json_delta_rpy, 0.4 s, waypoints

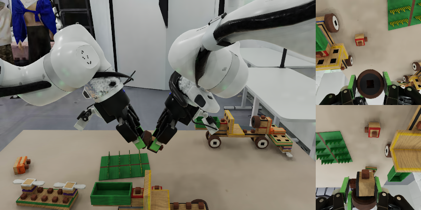R 475 -20 174, 1 49 -87, -100 0 -1, 43. L 469 18 184, 0 -50 -86, 100 0 0, 51. Camera -138 -20 528, 93 -1 -36, -1 -100 0

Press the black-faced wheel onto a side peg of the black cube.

{"right": {"position": {"x": -2.0, "y": 3.7, "z": 2.7}, "rotation": {"roll": 0.4, "pitch": 0.3, "yaw": 0.1}, "grip": 0.04}, "left": {"position": {"x": 0.2, "y": -11.1, "z": -7.4}, "rotation": {"roll": -0.2, "pitch": 0.0, "yaw": -0.1}, "grip": 0.13}}
